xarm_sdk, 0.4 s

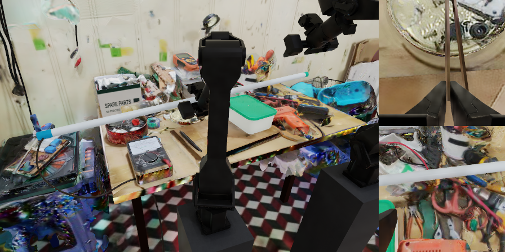R 356 -228 277, 77 0 -64, 1 -100 1, 86. L 400 119 59, 52 7 -85, 15 -99 1, 2. Camera -321 391 473, 82 -26 -51, -31 -95 0
right.set_servo_cartesian([355.8, -227.6, 277.2, 178.9, -49.9, 1.7])
right.set_gripper_position(850)
left.set_servo_cartesian([399.6, 119.1, 59.3, 179.5, -31.8, 8.7])
left.set_gripper_position(20)

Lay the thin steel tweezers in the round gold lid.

right.set_servo_cartesian([355.8, -227.6, 277.5, 178.9, -50.0, 1.6])
left.set_servo_cartesian([446.0, 128.0, 48.5, 179.3, -34.7, 8.1])
left.set_gripper_position(0)
